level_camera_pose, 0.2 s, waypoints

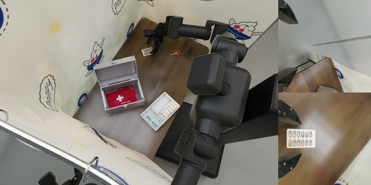R 75 1260 775, -37 92 -11, -29 0 96, 76. L -333 948 -72, -36 84 41, 78 3 62, 108. Camera 1292, 0 95 32, 100 0 0
R519815444463592489471500596076 L417737232464584541578503562108

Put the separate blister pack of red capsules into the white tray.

R518816443463592489471500596076
